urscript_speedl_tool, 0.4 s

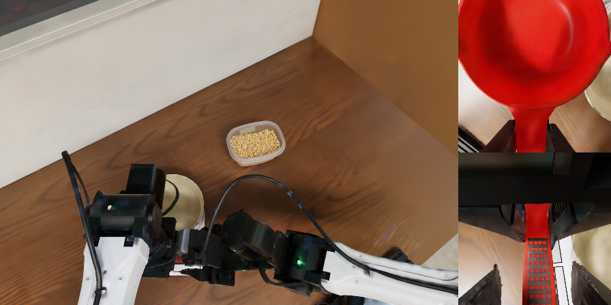R -80 609 96, -84 54 3, 3 0 100, 46. L -126 611 100, 5 100 -4, 3 4 100, 18. Camera 792, 0 88 48, 100 0 0

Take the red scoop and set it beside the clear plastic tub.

speedl(in_tool([-0.012, -0.001, 0.007, 0.03, -0.01, 0.03]), a=5) # right
rq_move(126) # right
speedl(in_tool([0.000, 0.001, 0.000, -0.02, 0.00, 0.00]), a=5) # left
rq_move(255) # left
